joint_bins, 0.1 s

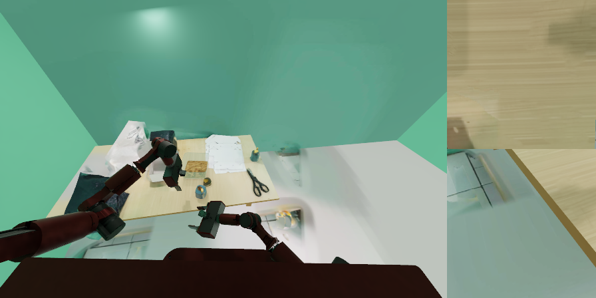R joints 119 -96 -131 -56 64 41 -62, 424 135 85, 25 81 -52, 96 -29 0, 92. L joints -124 -89 129 -76 -28 96 48, 594 240 150, 0 -16 -99, -100 -4 1, 91. Torso joints 270. Base. Camera 95 0 875, 73 0 -68, 1 -100 1

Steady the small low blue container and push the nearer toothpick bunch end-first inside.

128 128 128 128 128 128 128 254 128 128 128 128 128 128 128 254 128 132 127 128
